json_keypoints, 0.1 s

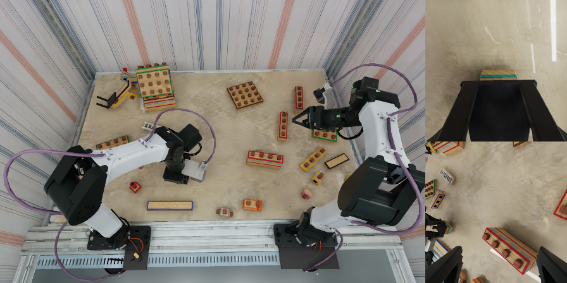R 315 -290 211, 36 65 -67, 25 -76 -60, 60. L 202 113 51, 1 0 -100, -98 21 -1, 51. Camera -113 -6 845, 49 0 -87, -2 -100 -1
{"right": {"points": [272.2, -368.2, 291.2, 304.8, -259.6, 235.2, 325.0, -319.8, 187.0]}, "left": {"points": [201.1, 113.8, 170.7, 167.3, 120.8, 50.4, 236.9, 106.1, 51.0]}}

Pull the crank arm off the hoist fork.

{"right": {"points": [282.4, -359.1, 292.8, 314.8, -248.9, 240.1, 348.1, -307.4, 198.0]}, "left": {"points": [209.2, 108.9, 199.9, 197.1, 93.8, 80.5, 226.4, 87.2, 82.2]}}
